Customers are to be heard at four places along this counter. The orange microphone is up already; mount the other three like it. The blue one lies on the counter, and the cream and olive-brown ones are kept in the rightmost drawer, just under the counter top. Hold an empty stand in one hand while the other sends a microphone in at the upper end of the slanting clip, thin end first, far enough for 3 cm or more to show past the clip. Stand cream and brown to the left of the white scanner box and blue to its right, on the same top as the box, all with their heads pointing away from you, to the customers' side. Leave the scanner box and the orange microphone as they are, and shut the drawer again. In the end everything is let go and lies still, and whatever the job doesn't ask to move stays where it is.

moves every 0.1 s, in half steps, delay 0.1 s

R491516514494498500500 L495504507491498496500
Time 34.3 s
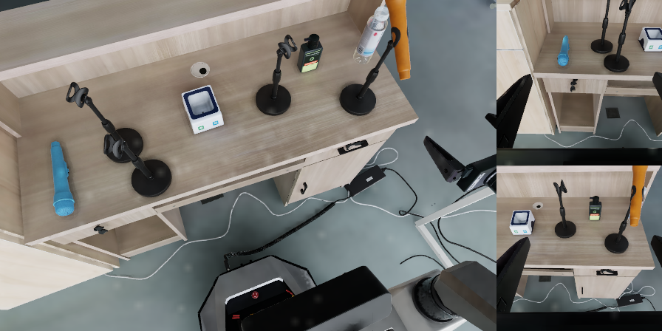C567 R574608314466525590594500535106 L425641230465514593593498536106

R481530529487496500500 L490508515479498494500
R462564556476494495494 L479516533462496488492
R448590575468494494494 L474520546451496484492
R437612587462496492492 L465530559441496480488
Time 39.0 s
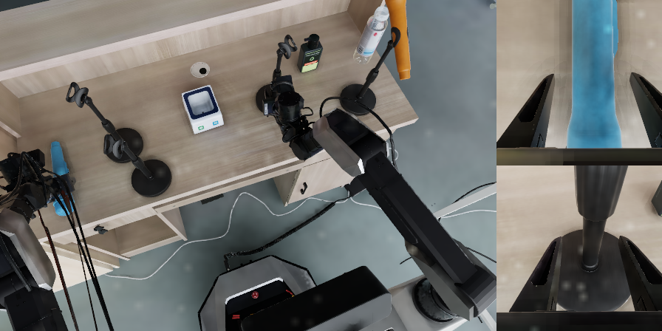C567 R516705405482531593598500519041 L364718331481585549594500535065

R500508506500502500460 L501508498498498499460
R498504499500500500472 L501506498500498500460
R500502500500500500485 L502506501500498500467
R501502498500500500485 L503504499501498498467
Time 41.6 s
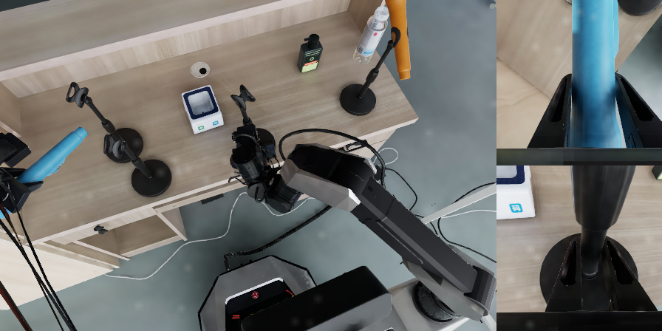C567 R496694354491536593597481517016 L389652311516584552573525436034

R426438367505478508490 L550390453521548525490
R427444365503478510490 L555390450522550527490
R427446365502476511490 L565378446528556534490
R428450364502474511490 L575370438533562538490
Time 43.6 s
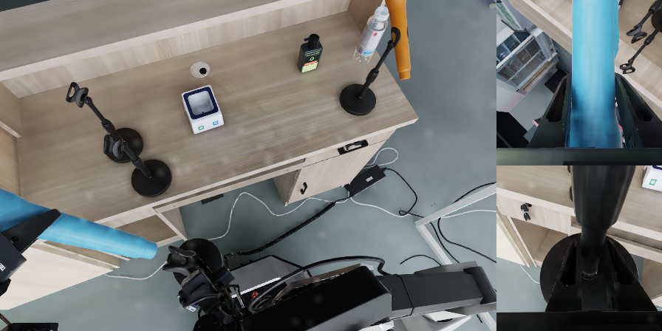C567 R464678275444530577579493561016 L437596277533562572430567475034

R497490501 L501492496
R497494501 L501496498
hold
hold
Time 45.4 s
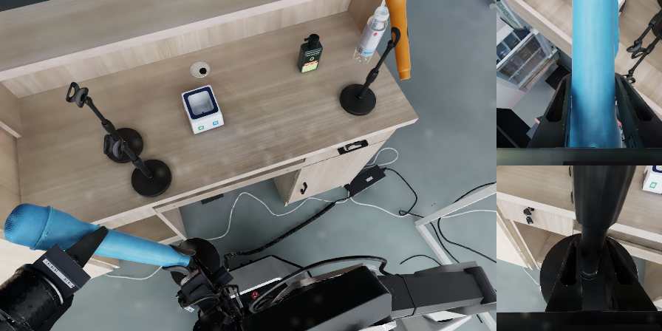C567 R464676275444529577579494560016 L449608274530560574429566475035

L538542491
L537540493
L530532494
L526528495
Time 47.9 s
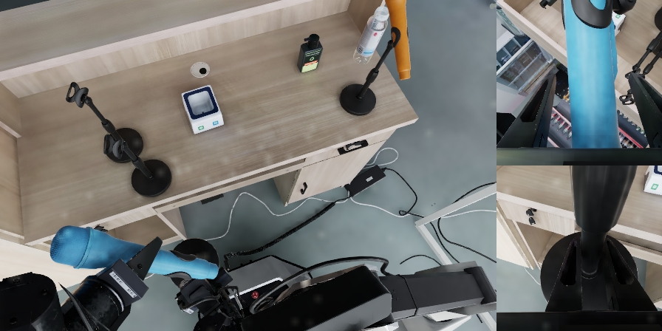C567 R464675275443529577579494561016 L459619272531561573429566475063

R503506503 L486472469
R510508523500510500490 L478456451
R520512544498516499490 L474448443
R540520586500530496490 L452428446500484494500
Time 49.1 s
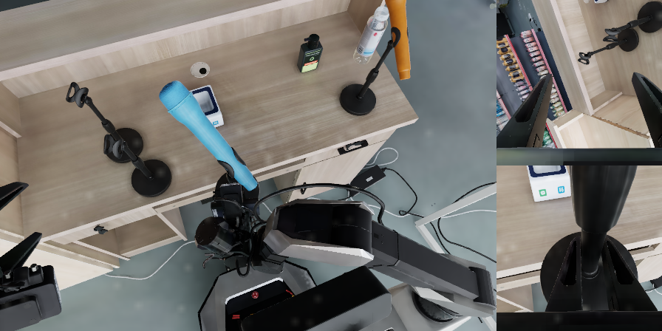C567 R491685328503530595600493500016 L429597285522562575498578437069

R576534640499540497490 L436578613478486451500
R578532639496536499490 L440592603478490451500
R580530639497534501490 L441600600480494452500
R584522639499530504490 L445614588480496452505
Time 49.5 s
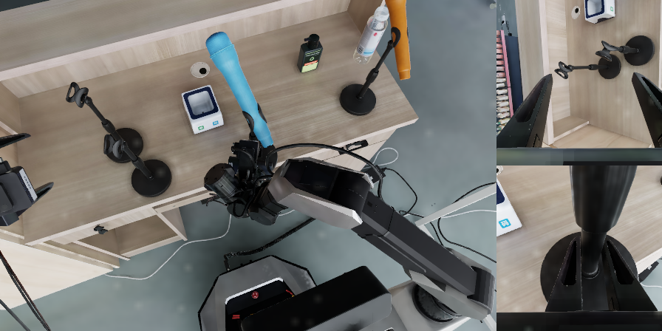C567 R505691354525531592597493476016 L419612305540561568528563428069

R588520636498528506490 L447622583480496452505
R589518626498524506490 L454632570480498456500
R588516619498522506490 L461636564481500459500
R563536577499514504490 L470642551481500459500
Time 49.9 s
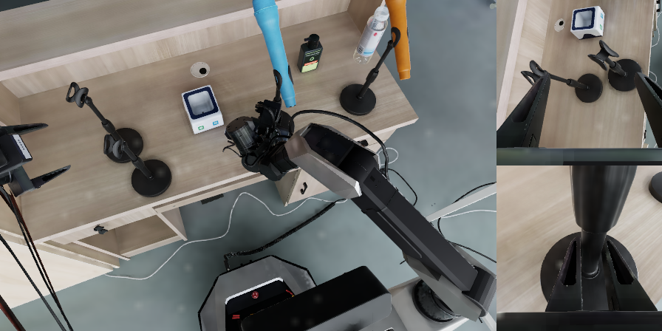C567 R520694379537534586592498461016 L411635320558553562545542421073

R538554542499508502490 L473646543483500461500
R511562511 L481650533483500466500
R501556498 L486652527484502468500
R499542497 L496652516485502471500
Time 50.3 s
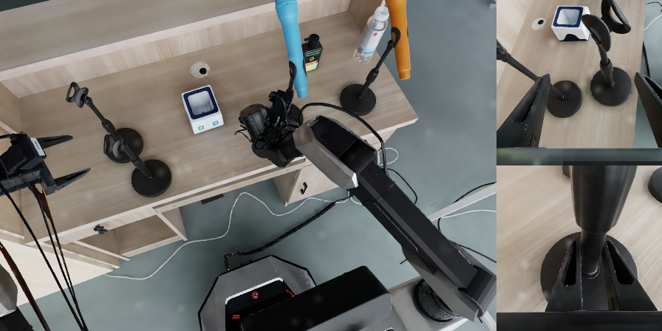C567 R525703384540535585591499458016 L408662327571543556552522417073

R498534499 L502654507487500472500
R500520500 L510654497486502475500
R501512498 L514654490485502477500
R500510496497498497532 L524630494489502483500
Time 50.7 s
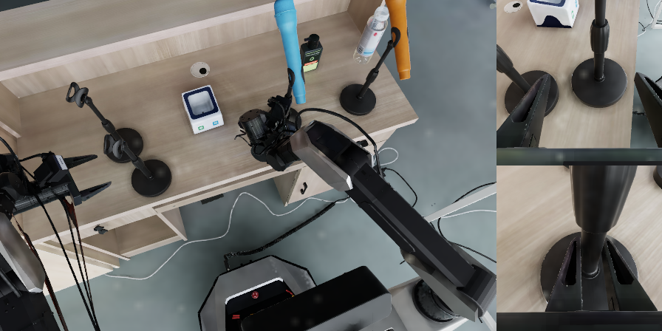C567 R525706385540534585590501457016 L409691327578534552554506416073

R500510496497498497532 L530604499493502489500
R491508478497498497525 L532552506496502494500
R484504458497500497506 L528520511
R471496436 L514502508
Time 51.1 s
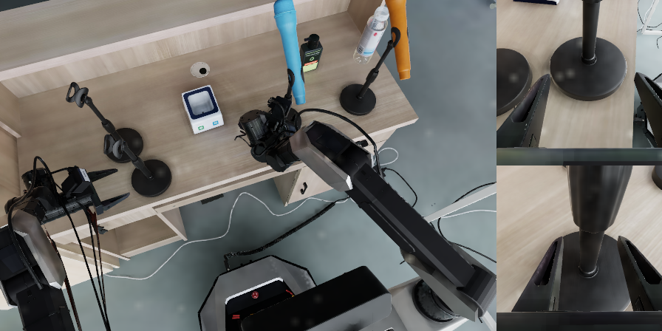C567 R524706382541534585590500456046 L414705328580532551554500416073

R458488424 L506498502
R471498423479480481495
R490510424460464465495
R532516450450456456493
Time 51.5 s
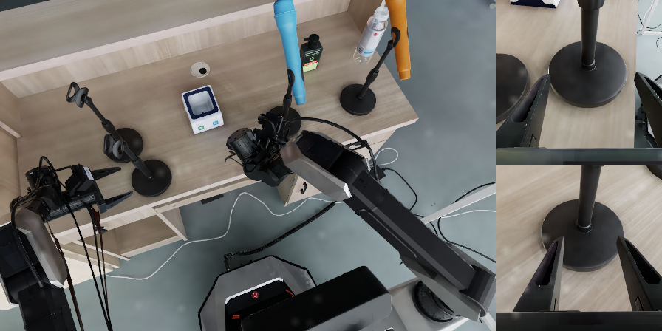C567 R519707367535541584594484469042 L415704329580532550553501415073

R559512475447452452495
R584504498454452457494
R596496506459454461500
R605492510468454466495
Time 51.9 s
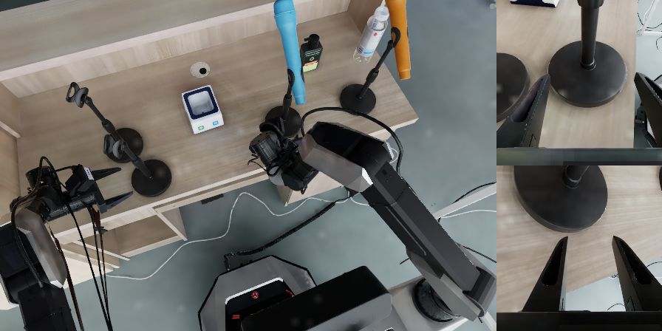C567 R531711364521560577585449516035 L415704328580532550553500415073

R607492511472454472500
R617496508478454473495
R619498507482452474500
R623506502486452475494
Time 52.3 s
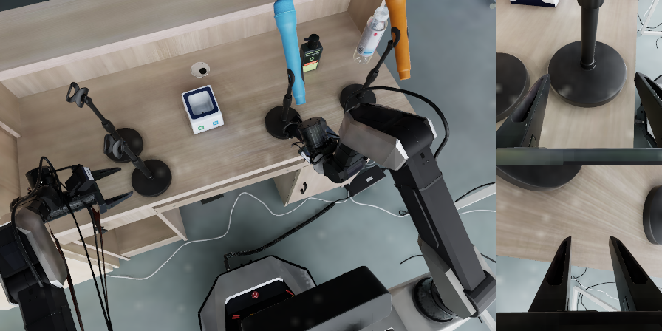C567 R550710366504570572558440555029 L415704328580532550553500415073

R627512499491452478500
R628524490496452477500
R628536484498452476500
R621556473502452477500
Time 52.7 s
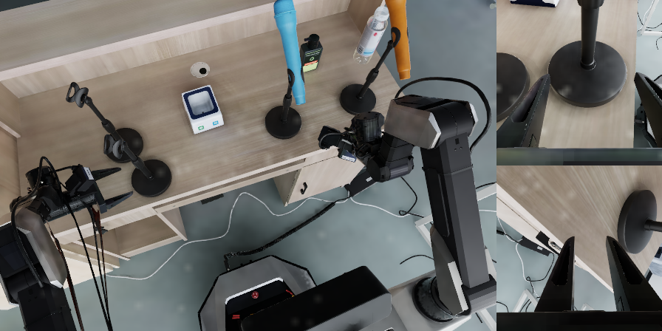C567 R570711367487570570520432571025 L415704328580532550553500415073

R618572465501452479500
R604598458503454480500
R591610457506456483500
R551614479502472490500
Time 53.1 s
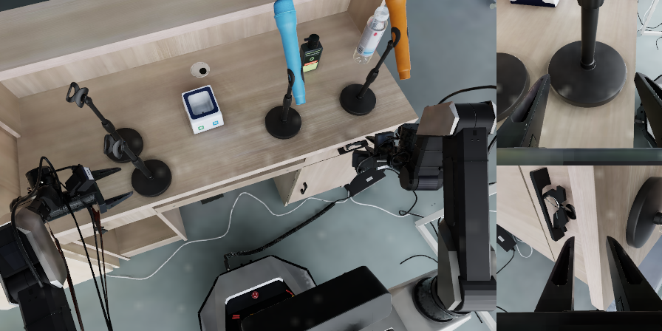C567 R587723363470566569481425564025 L415704328580532550553500415073

R520608503495492496500
R488580519496494500500
R480558520
R484534509
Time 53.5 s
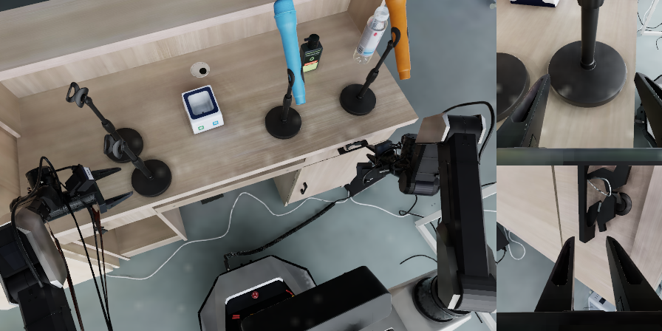C567 R590737367469567568478426563025 L415704328580532550553500415073

R491518496
R495512490
R497510490
R497508490
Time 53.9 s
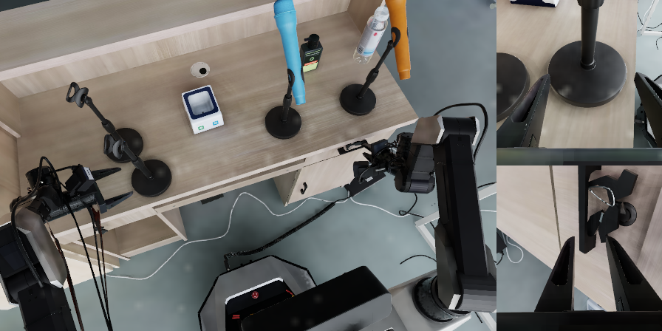C567 R589739368468567567477426563025 L415704328580532550553500415073

R497508490
R498506493
R498504495
R499502497
hold
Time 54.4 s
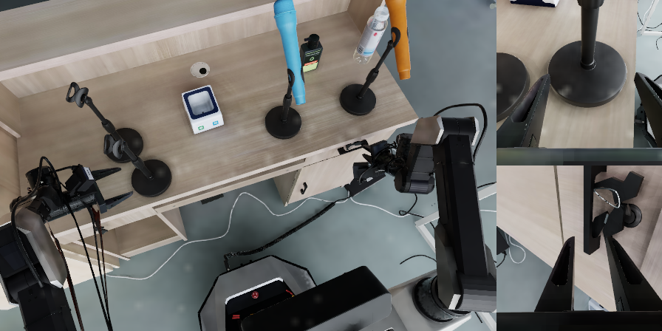C567 R589739367468567567477426564025 L415704328580532550553500415073

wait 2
R496512511
R490524522
R488526525
R487524523
R492518516
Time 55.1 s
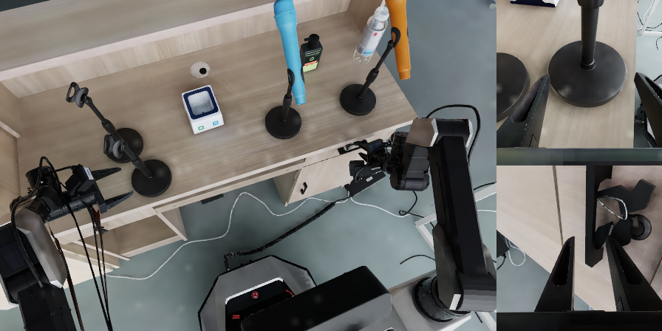C567 R587744371468568566478427564025 L415704328580532550553500415073

R493514512
R496512511
R496510511
R497504507501502498474
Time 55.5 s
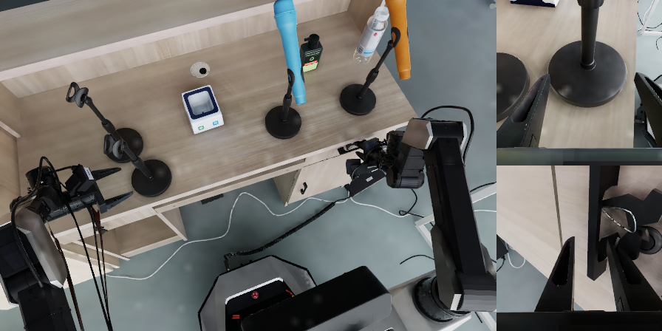C567 R586747372468568566478427565025 L415704328580532550553500415073

R498500506503502499474
R499500502500500500488
R500502500500500500491
R500502500500500500491
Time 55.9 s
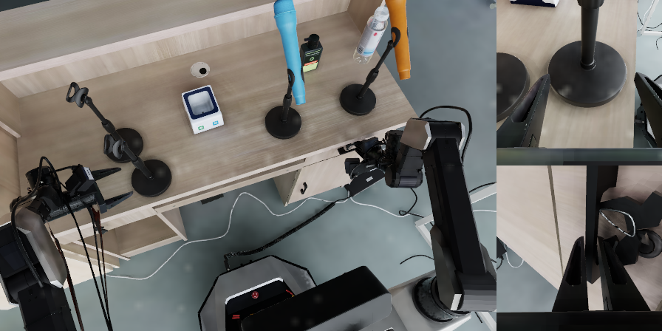C567 R586746374468567567477426564010 L415704328580532550553500415073

R501502498498500499491
R508502478494498500491
R515502454489498500491
R524502426482496502491
R531502407478494502491
R534502399473494503491
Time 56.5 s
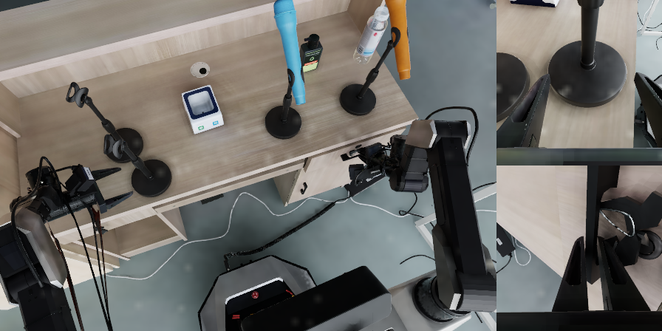C567 R589746363467572561474431568010 L415704328580532550553500415073

R534502398471496504491
R534502398473496505491
R536502398473498505491
R537504396473500503491
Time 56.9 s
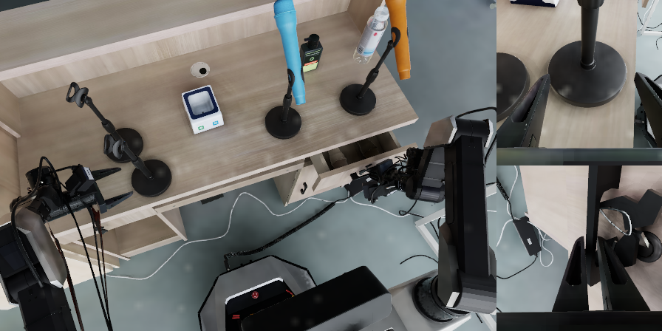C567 R595746346462580547471441576009 L415704328580532550553500415073

R537504396475500503491
R538504395478502502491
R538504395478504500491
R540504395480506497491
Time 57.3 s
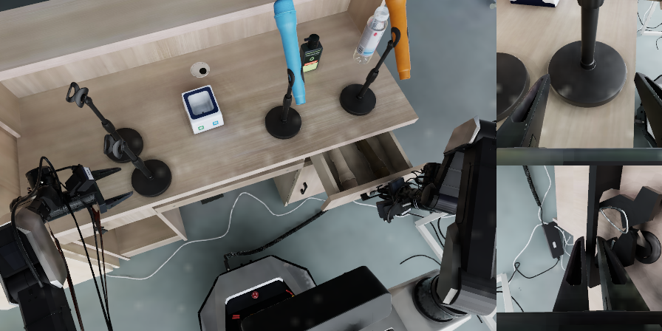C567 R601746328460584536468450581009 L415704328580532550553500415073

R539504397481508495491
R533504412482508496491
R527504429484508496491
R517504460490506498517
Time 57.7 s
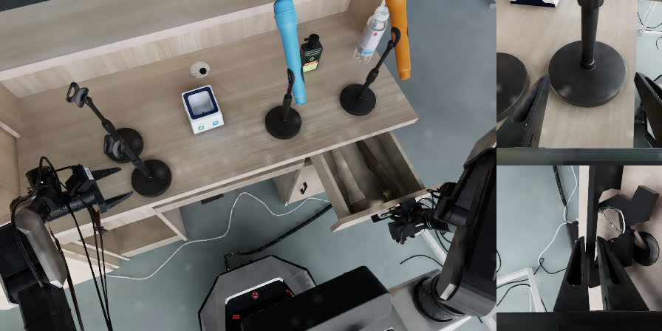C567 R606746313462588529468458585009 L415704328580532550553500415073

R512504481494504498517
R505502491498502499513
R504500501
R504500501
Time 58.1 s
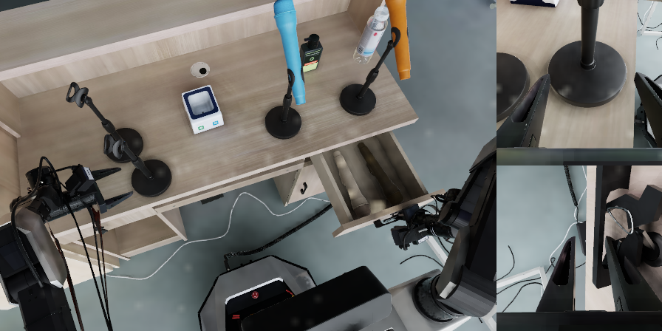C567 R607747310463589527470461587024 L415704328580532550553500415073

R504498501
hold
R510480495
R517462489
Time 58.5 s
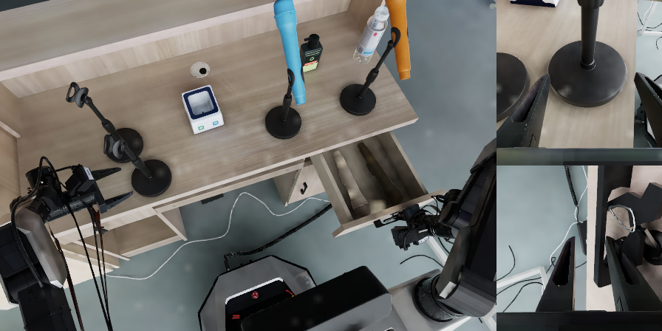C567 R607747309463589527469460586025 L415704328580532550553500415073

R521436489
R522420491
R518402504501506498500
R513392516501510498500
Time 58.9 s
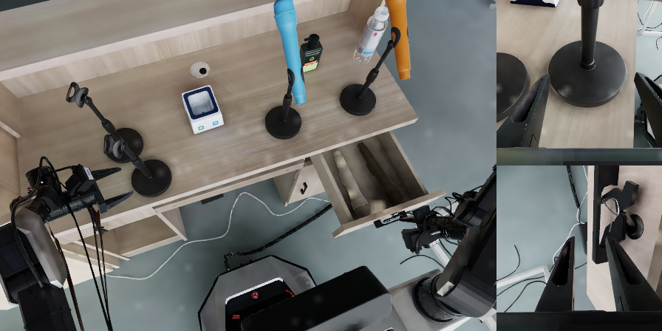C567 R609734305461589525471463588025 L415704328580532550553500415073

R504422536495528502513
R497454552490546505513
R484478554487546506515
R476486551486544508509
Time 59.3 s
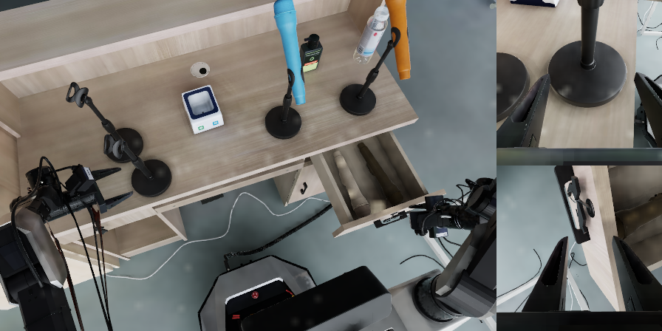C567 R608724312465590527503472596041 L415704328580532550553500415073

R472488551489544507512
R472488551490546505508
R469486553492546505512
R468486552493546506509
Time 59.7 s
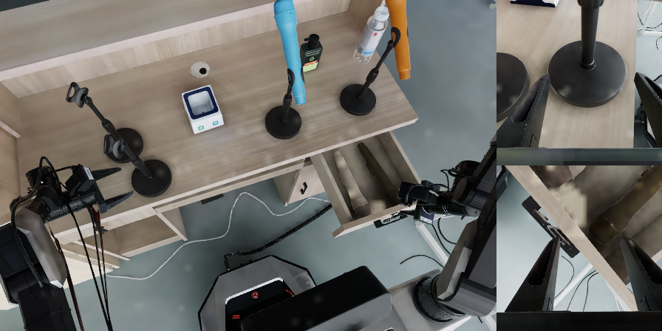C567 R604722321471591530541483590056 L415704328580532550553500415073

R466488556495548507507
R466492556496550509500
R467498560498550510500
R467502560498552512500
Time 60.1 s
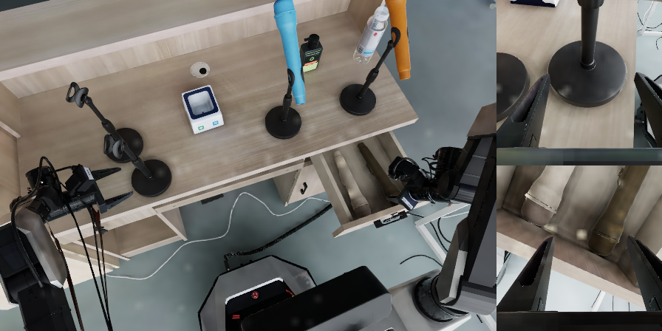C567 R599721331479591535574492566062 L415704328580532550553500415073

R466502556498550512500
R468502550496546509500
R475500538498532506500
R479496528501520503500
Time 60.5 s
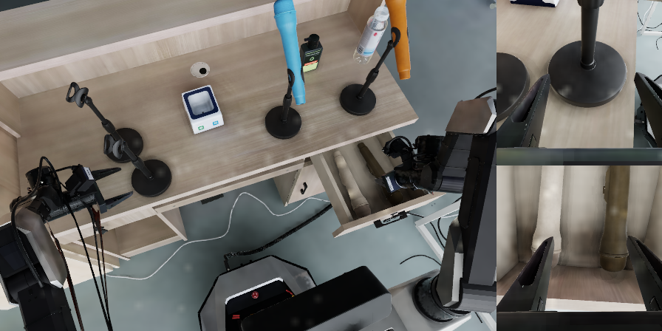C567 R594722340485591539593499537062 L415704328580532550553500415073

R488496515502510501500
R493496508
R496496505
R498496506
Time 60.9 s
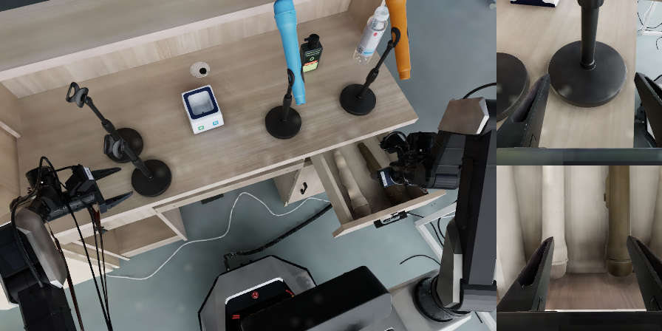C567 R593722341487591540595500532062 L415704328580532550553500415073

R498496506
R496496505
R497498503
hold
hold
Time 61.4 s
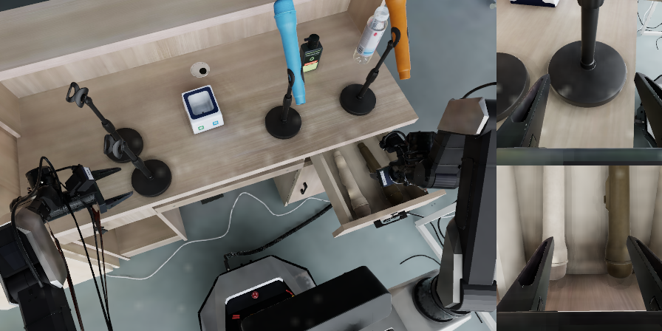C567 R593722342487591540595499533062 L415704328580532550553500415073

hold
R489518494496502500500
R481536488492504499500
R462566477486504497500
R449592466481504495500
R445602464478502496500
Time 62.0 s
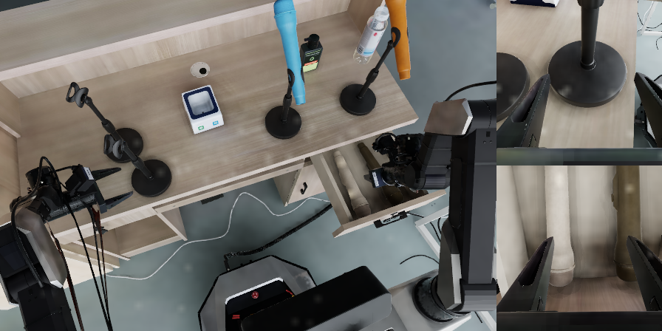C567 R587730340491593536596499528062 L415704328580532550553500415073

R452602469480502497500
R471584481486500497500
R485570490492498499500
R496550494 L514502509
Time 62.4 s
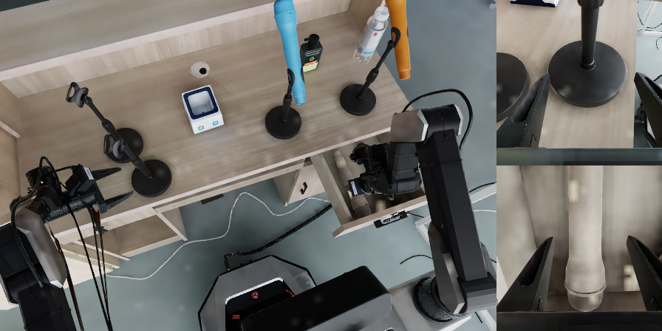C567 R580745339492595529596499527062 L415704328580532550553500415073

R500540496 L525506518
R500528496 L547508528502502501490
R500522496 L564512535502502501490
R501520496 L565512533502502501471
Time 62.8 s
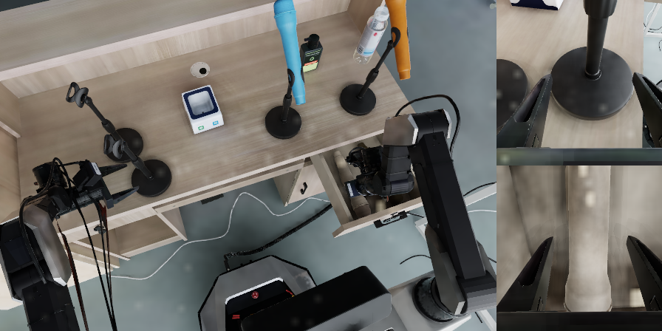C567 R580750340492595529596500527062 L421706334580532552554500416065

R501518496 L558510528502502501476
R500514494498500499460 L531506514500502500460
R501510492498500499460 L512504502500502500460
R501506492497500501460 L498506499500500500471
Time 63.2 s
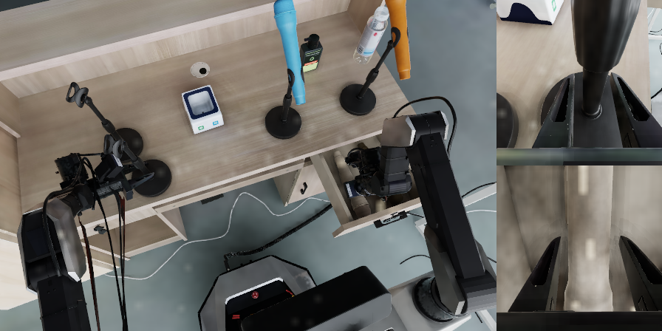C567 R580752340493596528596499527034 L429706338580532550553501415016

R502504494497500501466 L498506499500500500486
R502504494498502499466 L496504499500500500486
R501504496498502499466 L499506497498500499486
R501504496 L498504499
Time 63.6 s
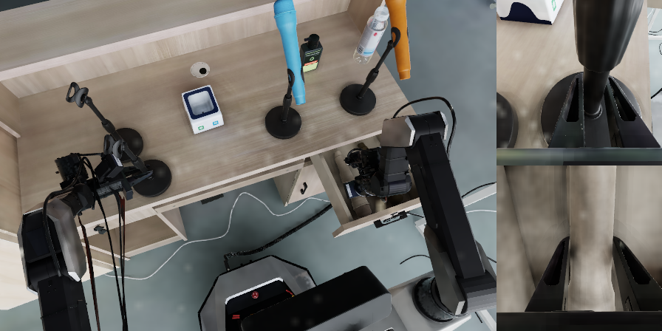C567 R580752340493596528596500527034 L429706338580531550553501415016

R501504496 L498504499
R501504496 L499504497
R501504496 L499504497
R501504496
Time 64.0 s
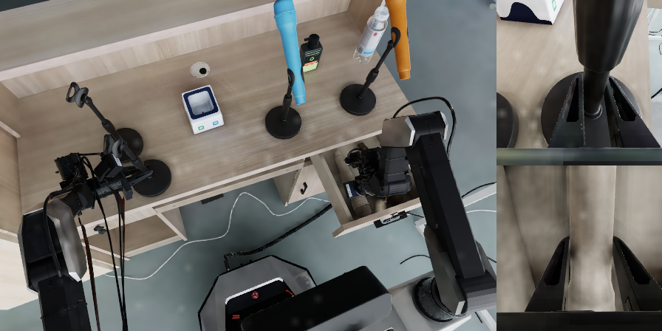C567 R580752340493596528596500527034 L429706338581531550553501415016

R501504496
R501504496
R501504496
R500492500494500500490 L498488499
R498480506490500498490 L498472499
R495460513484500496490 L503460499
R493444523483500494490 L510450502
R492424531483500494490 L519442505505504498490
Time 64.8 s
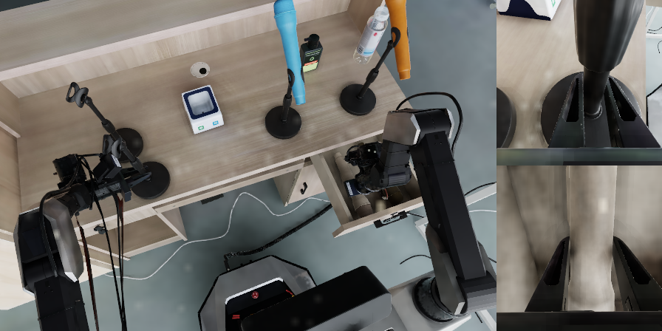C567 R580748338496599514596500527034 L429706336580534550554497416016

R490412537485500494490 L524436509509506499490
R500398513483500494490 L551438506510510497490
R508390486479498494490 L577444501508514497490
R521394450484500496490 L595448491508514497490
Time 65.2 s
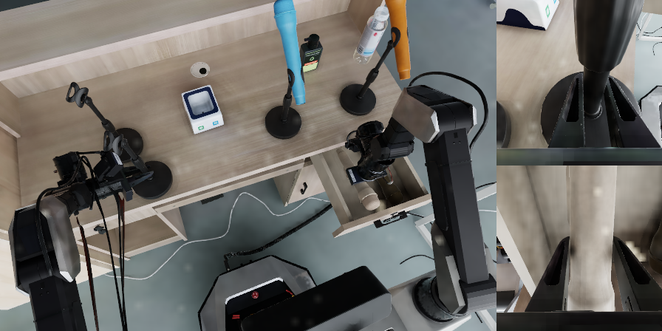C567 R580732336500600496596501527034 L435701335582533547551497414016

R527402433495500496490 L600448484506514496490
R522392453 L598444477507512498490
R507378492504500500490 L597442475506508500490
R475368538518478513490 L593436469505504504490
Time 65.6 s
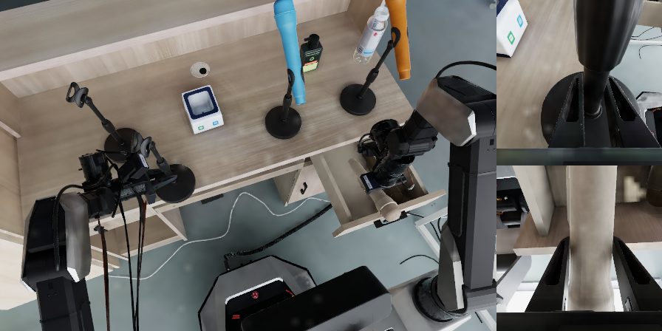C567 R584714326502599490596501527034 L453697330584534543547495412016

R451364550525454524490 L591432464506500507490
R432364543533434532490 L588428459507496505490
R422364532540420536490 L588428454507492505490
R418366520545418534490 L589432450506492507490
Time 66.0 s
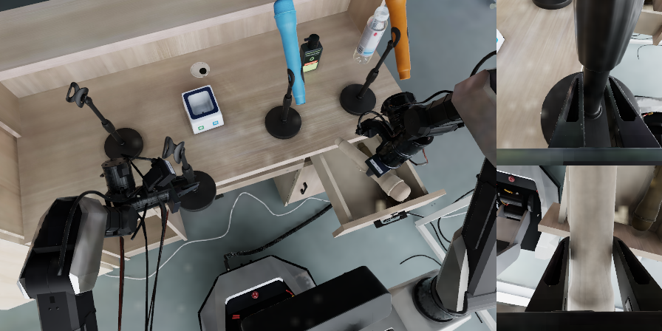C567 R572690332482598503573512568034 L467690322579540548553496416016

R419368516549420534490 L592432449509492505490
R419370512553420531490 L594434450510494502490
R419372510555422529490 L594436448511494500490
R418374508560424529490 L587442452511496500490
